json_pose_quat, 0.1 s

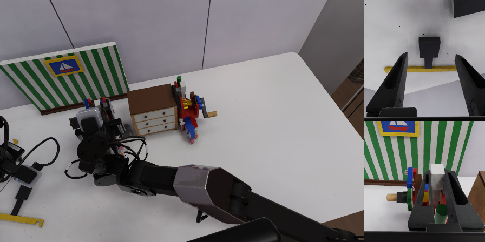R 446 142 170, 100 3 -2, 3 -100 2, 14. L 394 420 44, 18 25 -95, -80 60 0, 53. Camera 58 25 663, 51 -13 -85, -26 -97 0
{"right": {"position": [0.446, 0.142, 0.170], "rotation": [0.005, -0.715, -0.017, -0.699], "gripper": 0.014}, "left": {"position": [0.394, 0.420, 0.044], "rotation": [0.139, -0.439, 0.885, 0.072], "gripper": 0.053}}

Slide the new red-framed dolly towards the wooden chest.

{"right": {"position": [0.460, 0.130, 0.175], "rotation": [-0.012, -0.712, 0.007, -0.702], "gripper": 0.000}, "left": {"rotation": [0.139, -0.440, 0.885, 0.071]}}
